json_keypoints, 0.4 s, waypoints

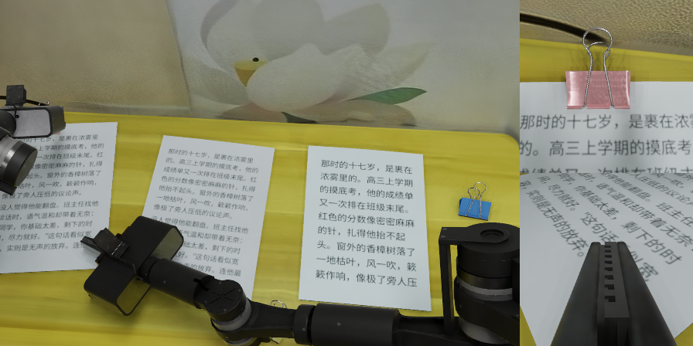R 485 266 32, 44 81 -38, 88 -48 -1, 0. L 696 393 87, 67 6 -74, 10 -100 1, 79. Camera 59 -22 941, 53 2 -85, 4 -100 0
{"right": {"points": [431.7, 168.6, 78.2, 476.0, 270.7, 32.3, 493.5, 261.0, 32.0]}, "left": {"points": [615.7, 385.6, 175.8, 700.5, 343.7, 86.9, 690.7, 442.3, 86.3]}}

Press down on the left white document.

{"right": {"points": [428.6, 174.0, 57.2, 471.8, 276.7, 11.3, 489.4, 267.2, 11.2]}, "left": {"points": [615.7, 385.6, 175.9, 700.5, 343.4, 86.9, 690.7, 442.7, 86.4]}}
